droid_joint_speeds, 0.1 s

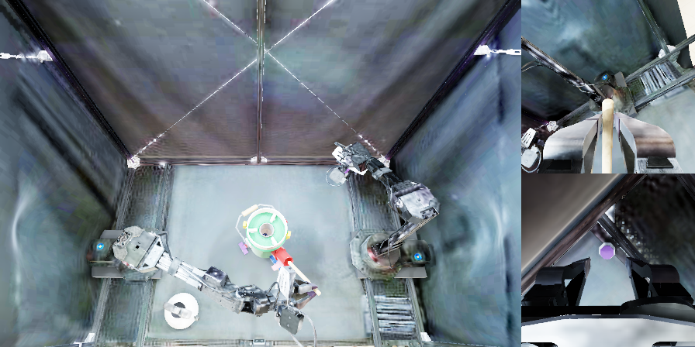R joints -70 3 25 -15 56 -109, 358 -387 101, 19 -17 -97, -67 -74 0, 44. L joints -25 21 -26 49 42 -16, -168 -146 358, 13 -92 -38, -80 13 -59, 9. Camera -248 10 1228, 45 -1 -89, 0 -100 1

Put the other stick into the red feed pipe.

[0.00, 0.00, 0.00, 0.00, 0.00, 0.00, 0.29, 0.05, -0.13, 0.30, 0.13, -0.15, -0.16, 1.00]
